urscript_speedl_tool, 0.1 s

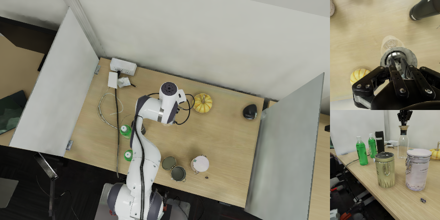R 10 1317 353, -1 100 -2, -88 0 47, 20. Camera 1571, 0 97 26, 100 0 0

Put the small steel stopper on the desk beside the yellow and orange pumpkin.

speedl(in_tool([-0.003, 0.001, -0.001, 0.00, 0.00, 0.00]), a=5)
rq_move(195)
